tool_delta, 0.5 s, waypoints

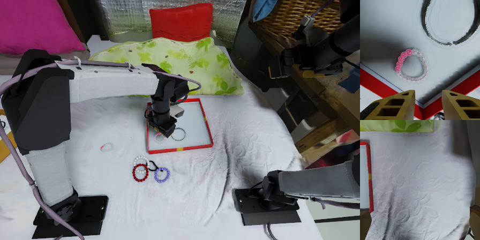R 333 247 371, -3 88 47, 100 -1 7, 94. L -51 484 315, -1 100 -3, 79 -1 -61, 24. Camera 556, 3 79 61, 100 -3 0

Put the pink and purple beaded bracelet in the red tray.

R500500500500500500501 L372357510500500547501
